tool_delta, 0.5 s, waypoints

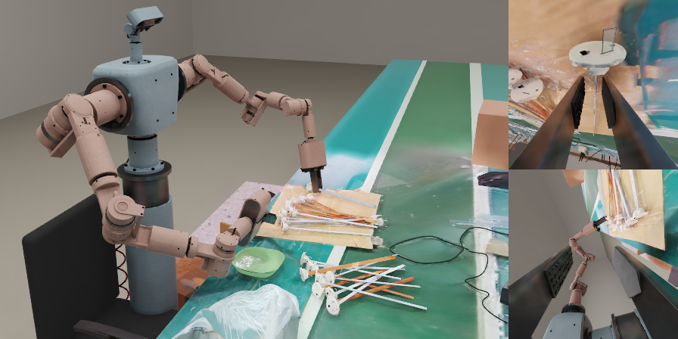R 40 701 1622, 34 7 94, -32 95 5, 51. L 246 836 2072, 14 94 -31, 56 18 81, 21. Camera 863, 0 34 94, 100 0 0

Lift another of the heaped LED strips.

R499499502500499500501 L456487419500500500499
